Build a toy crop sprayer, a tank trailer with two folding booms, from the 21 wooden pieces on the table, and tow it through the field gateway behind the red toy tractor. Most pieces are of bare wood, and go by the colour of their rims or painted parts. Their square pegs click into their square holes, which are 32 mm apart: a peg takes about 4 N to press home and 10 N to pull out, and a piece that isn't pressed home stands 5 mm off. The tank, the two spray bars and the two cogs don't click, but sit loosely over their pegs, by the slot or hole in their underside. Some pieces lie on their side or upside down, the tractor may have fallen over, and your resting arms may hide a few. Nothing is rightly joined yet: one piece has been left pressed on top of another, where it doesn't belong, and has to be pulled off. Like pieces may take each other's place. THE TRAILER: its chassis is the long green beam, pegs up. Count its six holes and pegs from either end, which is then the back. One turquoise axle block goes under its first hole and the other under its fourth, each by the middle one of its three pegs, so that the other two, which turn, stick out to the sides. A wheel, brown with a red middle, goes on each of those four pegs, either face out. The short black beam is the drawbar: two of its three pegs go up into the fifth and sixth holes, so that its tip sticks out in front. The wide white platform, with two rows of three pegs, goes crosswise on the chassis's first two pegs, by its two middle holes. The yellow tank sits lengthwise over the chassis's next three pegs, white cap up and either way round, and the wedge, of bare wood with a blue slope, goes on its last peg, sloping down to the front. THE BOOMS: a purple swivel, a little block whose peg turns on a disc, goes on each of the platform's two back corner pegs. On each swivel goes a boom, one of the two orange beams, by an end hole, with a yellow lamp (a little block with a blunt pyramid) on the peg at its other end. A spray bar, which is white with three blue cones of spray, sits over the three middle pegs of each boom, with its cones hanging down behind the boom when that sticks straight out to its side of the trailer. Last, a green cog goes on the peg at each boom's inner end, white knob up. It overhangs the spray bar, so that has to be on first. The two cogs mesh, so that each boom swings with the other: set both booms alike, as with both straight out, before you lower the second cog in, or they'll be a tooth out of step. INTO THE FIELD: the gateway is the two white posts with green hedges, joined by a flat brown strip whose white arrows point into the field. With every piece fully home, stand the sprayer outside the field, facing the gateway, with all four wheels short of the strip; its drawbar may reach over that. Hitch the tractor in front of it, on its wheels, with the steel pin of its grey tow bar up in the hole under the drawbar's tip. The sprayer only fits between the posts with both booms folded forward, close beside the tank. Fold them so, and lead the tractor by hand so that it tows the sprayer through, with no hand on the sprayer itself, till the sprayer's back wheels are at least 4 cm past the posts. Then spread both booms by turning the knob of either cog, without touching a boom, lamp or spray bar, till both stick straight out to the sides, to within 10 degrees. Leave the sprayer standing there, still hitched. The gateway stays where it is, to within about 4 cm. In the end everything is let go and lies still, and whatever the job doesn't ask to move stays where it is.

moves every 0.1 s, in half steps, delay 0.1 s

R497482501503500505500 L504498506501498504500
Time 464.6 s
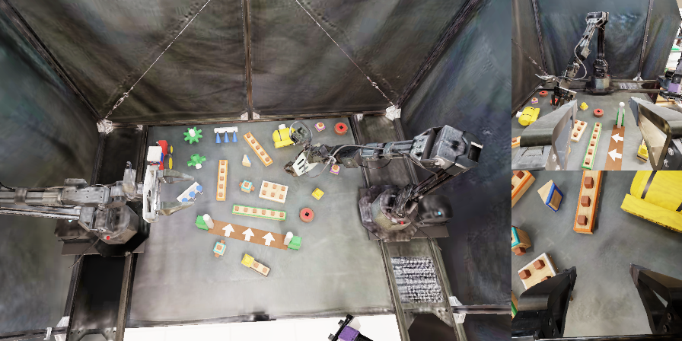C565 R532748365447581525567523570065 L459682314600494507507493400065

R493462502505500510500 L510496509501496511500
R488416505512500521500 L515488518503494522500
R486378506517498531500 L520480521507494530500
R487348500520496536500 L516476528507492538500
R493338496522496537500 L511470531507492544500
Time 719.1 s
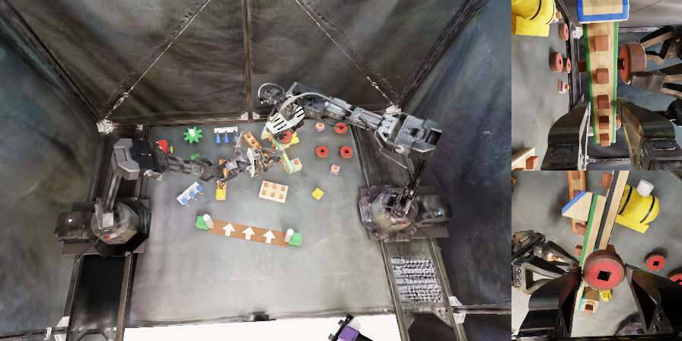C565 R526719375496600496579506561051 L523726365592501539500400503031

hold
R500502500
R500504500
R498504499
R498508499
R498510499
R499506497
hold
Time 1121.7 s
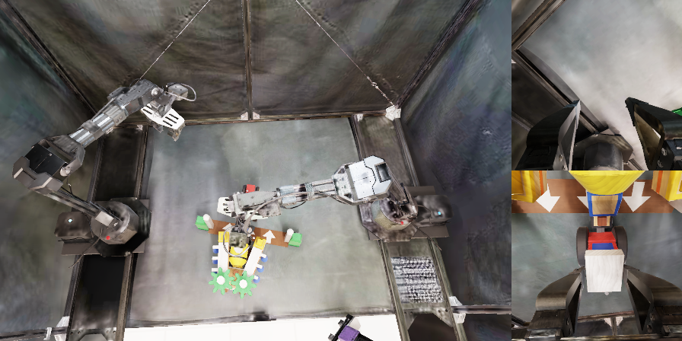C565 R493732320505597525401501515042 L427716378500600501586501450057

R498492499
R498492499
R500494500
R500496500
R500494500
R500494500
R500496500
R500496500
R500496500
R500496500
R499496497
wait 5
R501498504497500501490
R501498509493500502490
R501500515489500503490
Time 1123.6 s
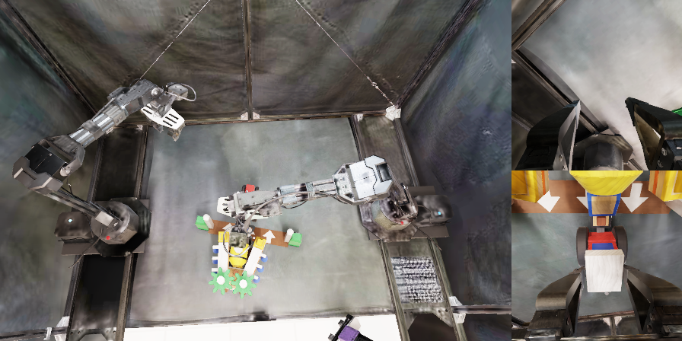C565 R493731320504597524401500514042 L427716378500600501586501450057

R506508514485502501490
R506512521483504501490
R507512525481504500490
R507512523481502500490
R508512521481502500490
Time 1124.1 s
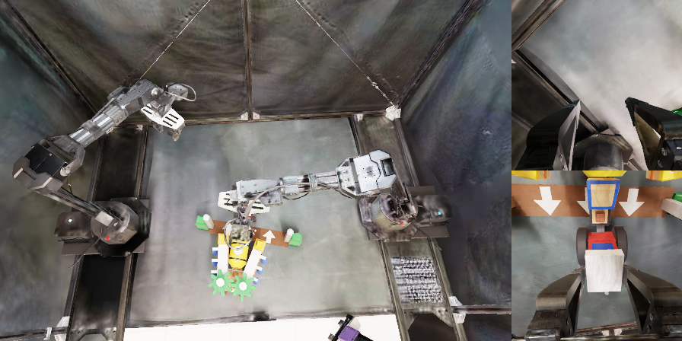C565 R493731321501599512401500513042 L427716378500600501586501450057

R506514519481502500490
R507512517483504501490
R508510515487504500490
R506508514492504499490
R505508510494502498490
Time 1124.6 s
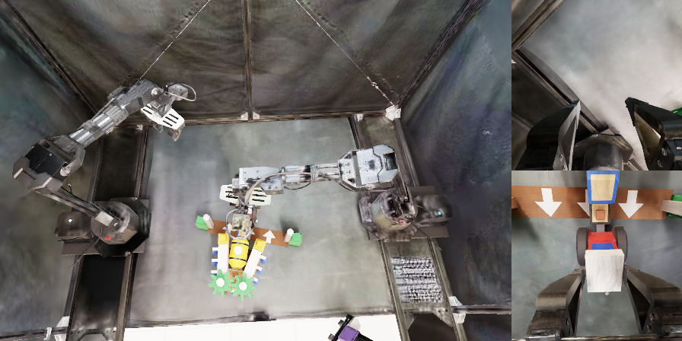C565 R493733323500600501401499513042 L427716378500600501586501450057

R506506508
R505504510
R504506508
R504502508
R504504506
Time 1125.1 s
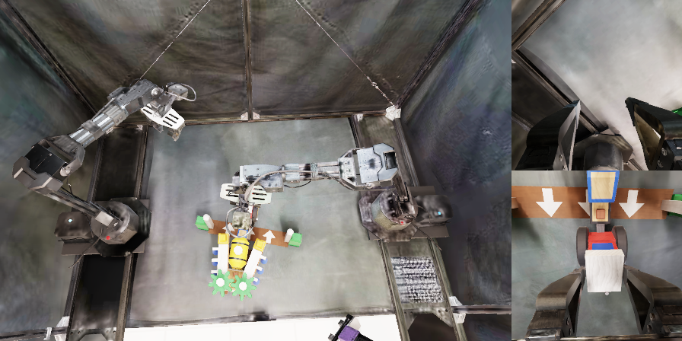C565 R493733324500600499401500513042 L427716378500600501586501450057

R503504505
R501504503
hold
R501504503
R501502503
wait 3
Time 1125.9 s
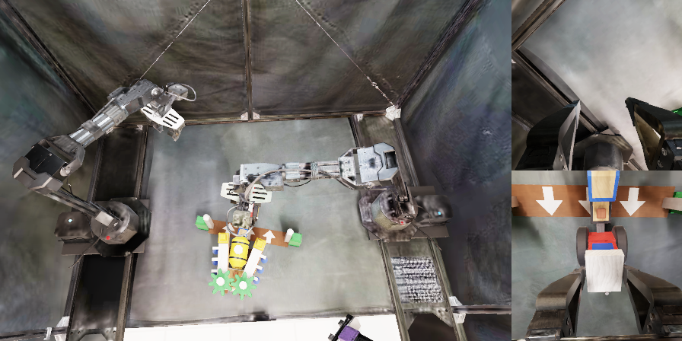C565 R494733325500600499401500514042 L427716378500600501586501450057

hold
hold
R501502496
R499502496
hold
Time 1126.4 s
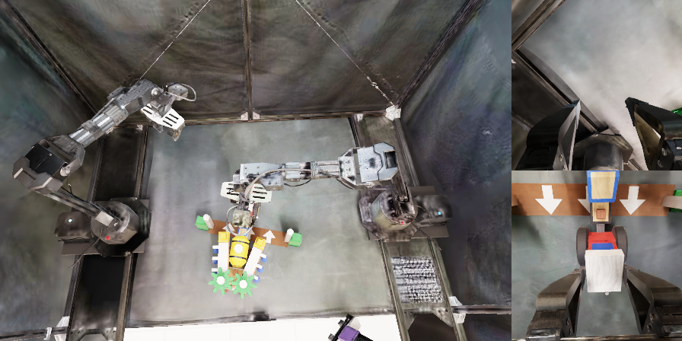C565 R494733325500600499401500514042 L427716378500600501586501450057

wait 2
R501500509500502500490
R505500518500506500490
R511502537500510500490
R515502557500516500490
R518500580500514500490
R521502591500514500490
R523502592501508498490
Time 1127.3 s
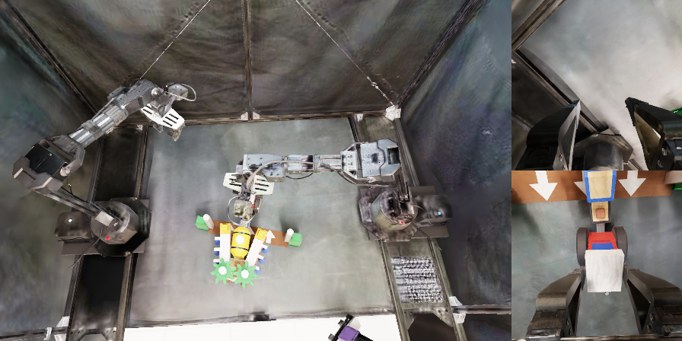C565 R496733334499600499402500520042 L427716378500600501586501450057

R524504588
R525502586
R525502586
R523500585
R525502584
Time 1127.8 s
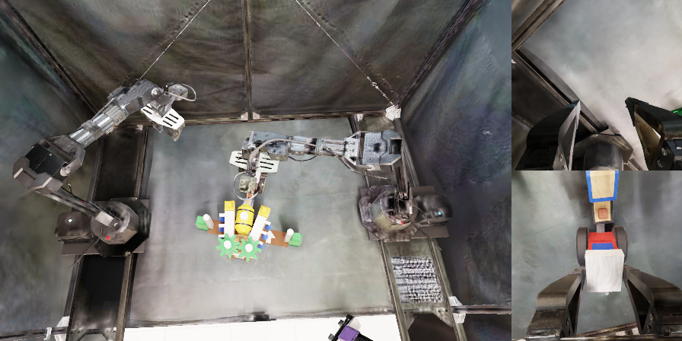C565 R500733352500600499402500522042 L427716378500600501586501450057

R523502585
R522504583
R521502585
R520504586
R518502588
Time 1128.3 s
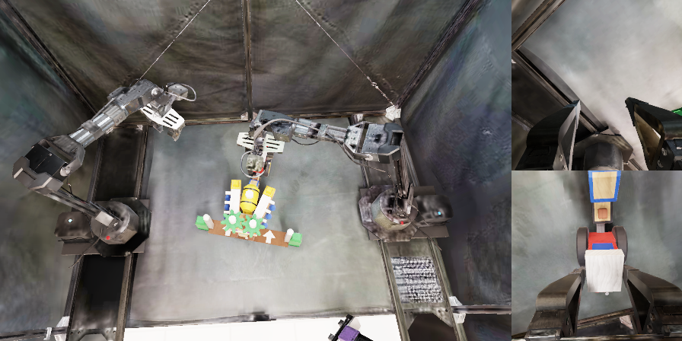C565 R505733369500600499403500522042 L427716378500600501586501450057

R517502585
R515504578
R515504570
R510504554
R505504542
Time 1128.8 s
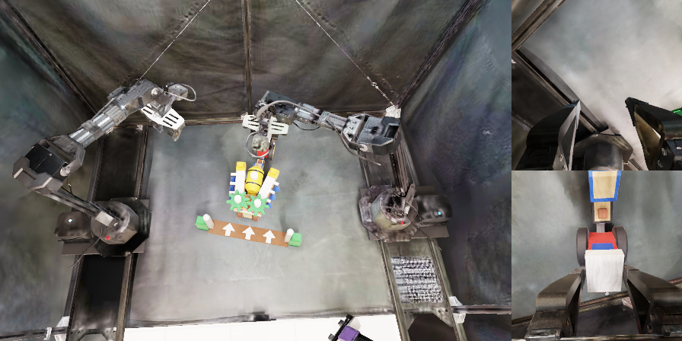C565 R509733385500600499403500523042 L427716378500600501586501450057

R501504523
R498504512
R498504508
R496504505
R498504508
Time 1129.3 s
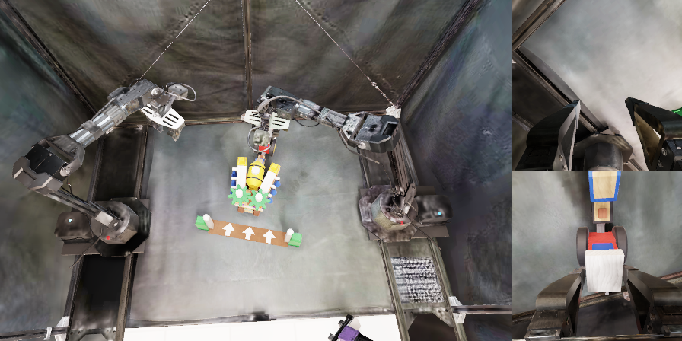C565 R510733389500600499403500523042 L427716378500600501586501450057

R497504503
R499502504
R499504504
R501502504
hold
